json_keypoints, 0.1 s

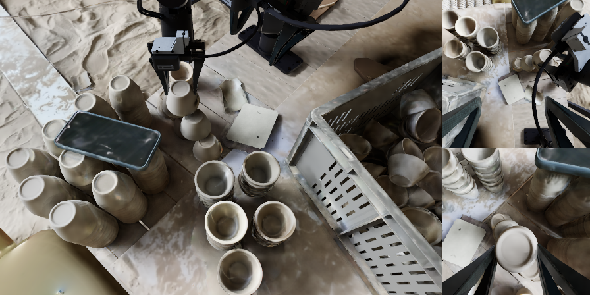R 335 255 134, 40 47 -79, 76 -65 0, 54. L 248 357 269, 46 -1 -89, 1 -100 1, 83. Camera 513 572 574, -30 -33 -89, -75 67 0
{"right": {"points": [287.0, 199.0, 228.9, 307.2, 279.0, 134.3, 363.4, 231.2, 134.7]}, "left": {"points": [192.7, 357.5, 375.3, 248.0, 305.1, 269.2, 247.4, 408.2, 268.1]}}

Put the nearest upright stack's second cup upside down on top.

{"right": {"points": [286.9, 198.7, 224.5, 308.9, 278.1, 130.5, 362.2, 232.6, 130.6]}, "left": {"points": [192.8, 357.4, 375.2, 248.1, 304.4, 269.1, 247.6, 408.5, 268.0]}}
